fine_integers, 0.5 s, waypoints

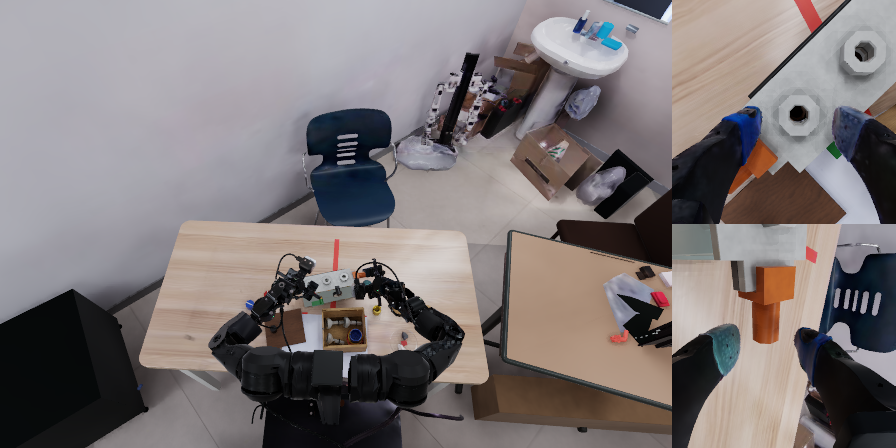R 398 -93 127, 59 42 -69, 69 17 70, 36. L 358 105 149, 51 -28 -81, -50 -87 -1, 45. Camera -161 -4 1321, 54 1 -84, 4 -100 1
39754,-9313,12732,15180,21837,10800,3562,35836,10453,14853,27629,-7449,8899,4529

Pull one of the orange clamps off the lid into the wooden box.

40878,-8657,11635,15145,21830,10786,3596,35794,10254,13557,27567,-7431,8717,37
